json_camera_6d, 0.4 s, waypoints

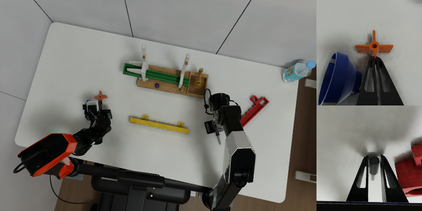R 256 105 1030, 11 30 95, 97 -24 -3, 14. L -256 -9 1037, -5 -77 64, 100 -6 1, 3. Camera 1047, 1 -18 -98
{"right": {"position": [0.256, 0.105, 1.030], "rotation": [-0.217, -0.925, 0.312, 0.971, -0.239, -0.033], "gripper": 0.014}, "left": {"position": [-0.256, -0.009, 1.037], "rotation": [-0.028, -0.638, -0.769, 0.998, -0.060, 0.014], "gripper": 0.003}}

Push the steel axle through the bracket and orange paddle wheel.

{"right": {"position": [0.239, 0.090, 0.977], "rotation": [-0.325, -0.922, 0.211, 0.939, -0.342, -0.046], "gripper": 0.000}, "left": {"position": [-0.253, -0.025, 0.980], "rotation": [0.063, -0.646, -0.761, 0.998, 0.040, 0.050], "gripper": 0.000}}
